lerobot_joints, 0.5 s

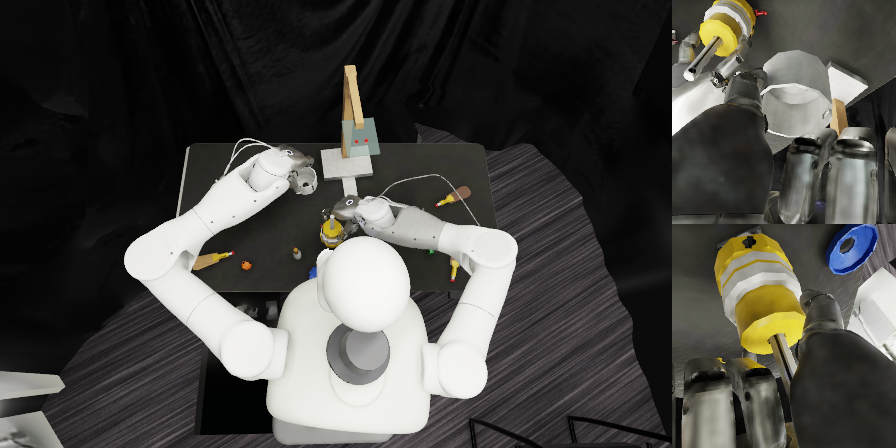R joints 89 -26 -23 92 -87 11 -9, 413 73 125, -16 20 -97, -79 -61 0, 72, tips -51 -60 203, -48 -144 202, -17 -80 100, 3 -81 93, 21 -87 83. L joints 86 -58 7 101 -89 39 -20, 504 187 284, 1 -2 -100, 99 -16 1, 69, tips -44 65 201, -45 149 201, -13 80 100, 8 81 93, 26 87 83. Camera 1 43 1275, 35 2 -94, 9 -100 1
{"right_j1.pos": 88.6, "right_j2.pos": -25.8, "right_j3.pos": -23.4, "right_j4.pos": 91.9, "right_j5.pos": -87.1, "right_j6.pos": 11.5, "right_j7.pos": -8.8, "right_grip.pos": 77, "right_thumb_x.pos": -51.1, "right_thumb_y.pos": -60.3, "right_thumb_z.pos": 202.7, "right_index_x.pos": -48.0, "right_index_y.pos": -143.6, "right_index_z.pos": 202.1, "right_middle_x.pos": -17.1, "right_middle_y.pos": -79.9, "right_middle_z.pos": 99.7, "right_ring_x.pos": 3.0, "right_ring_y.pos": -81.3, "right_ring_z.pos": 93.4, "right_little_x.pos": 21.4, "right_little_y.pos": -86.8, "right_little_z.pos": 82.8, "left_j1.pos": 86.0, "left_j2.pos": -57.8, "left_j3.pos": 7.0, "left_j4.pos": 101.4, "left_j5.pos": -89.2, "left_j6.pos": 39.2, "left_j7.pos": -19.5, "left_grip.pos": 73, "left_thumb_x.pos": -43.7, "left_thumb_y.pos": 65.1, "left_thumb_z.pos": 200.8, "left_index_x.pos": -44.7, "left_index_y.pos": 149.4, "left_index_z.pos": 200.7, "left_middle_x.pos": -12.5, "left_middle_y.pos": 79.8, "left_middle_z.pos": 100.3, "left_ring_x.pos": 7.6, "left_ring_y.pos": 81.2, "left_ring_z.pos": 93.4, "left_little_x.pos": 25.6, "left_little_y.pos": 87.0, "left_little_z.pos": 82.5}

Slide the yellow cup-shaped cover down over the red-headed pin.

{"right_j1.pos": 93.2, "right_j2.pos": -27.5, "right_j3.pos": -20.1, "right_j4.pos": 95.6, "right_j5.pos": -83.4, "right_j6.pos": 16.5, "right_j7.pos": -9.9, "right_grip.pos": 82, "right_thumb_x.pos": -51.5, "right_thumb_y.pos": -59.3, "right_thumb_z.pos": 202.7, "right_index_x.pos": -48.0, "right_index_y.pos": -143.6, "right_index_z.pos": 202.1, "right_middle_x.pos": -17.1, "right_middle_y.pos": -79.9, "right_middle_z.pos": 99.7, "right_ring_x.pos": 3.0, "right_ring_y.pos": -81.3, "right_ring_z.pos": 93.4, "right_little_x.pos": 21.4, "right_little_y.pos": -86.8, "right_little_z.pos": 82.8, "left_j1.pos": 86.0, "left_j2.pos": -57.8, "left_j3.pos": 7.0, "left_j4.pos": 101.4, "left_j5.pos": -89.2, "left_j6.pos": 39.2, "left_j7.pos": -19.5, "left_grip.pos": 26, "left_thumb_x.pos": -43.7, "left_thumb_y.pos": 65.0, "left_thumb_z.pos": 200.8, "left_index_x.pos": -44.7, "left_index_y.pos": 149.4, "left_index_z.pos": 200.7, "left_middle_x.pos": -12.5, "left_middle_y.pos": 79.8, "left_middle_z.pos": 100.3, "left_ring_x.pos": 7.5, "left_ring_y.pos": 81.2, "left_ring_z.pos": 93.4, "left_little_x.pos": 25.6, "left_little_y.pos": 87.1, "left_little_z.pos": 82.5}
